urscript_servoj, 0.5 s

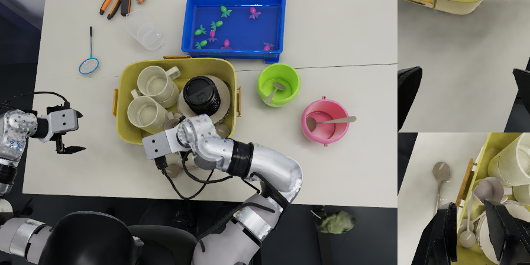R joints -80 -54 50 -29 26 56 67, 232 -19 204, -6 48 -87, 94 33 12, 31. L joints -77 93 -69 2 -33 18 -75, 267 246 194, 5 -34 -94, -98 -20 2, 83. Camera 149 -200 874, 16 18 -97, 1 -98 -18
servoj([-1.3932, -0.9402, 0.8675, -0.5049, 0.4514, 0.9688, 1.1623]) # right
rq_move(161) # right
servoj([-1.3480, 1.6240, -1.2009, 0.0392, -0.5800, 0.3137, -1.3135]) # left
rq_move(1) # left

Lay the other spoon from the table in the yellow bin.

servoj([-0.9216, -1.0753, 0.7686, -0.8165, 0.4441, 0.8068, 0.8485]) # right
rq_move(158) # right
rq_move(0) # left
